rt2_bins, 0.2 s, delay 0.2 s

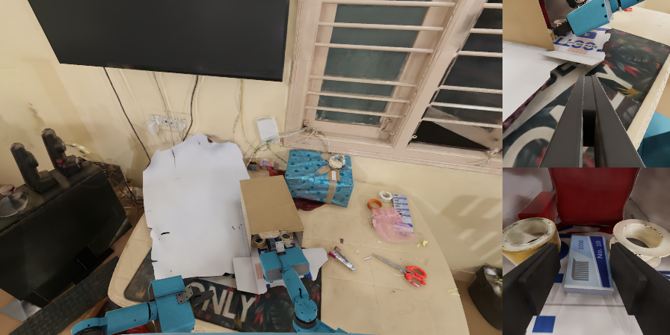R 542 -88 28, 88 17 -44, 19 -98 0, 42. L 343 125 83, 41 -78 -46, -88 -47 0, 0. Base. Camera 60 -1 831, 75 0 -66, 0 -100 0

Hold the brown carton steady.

0 128 127 128 129 128 127 120 130 126 122 129 128 128 255 128 128 128
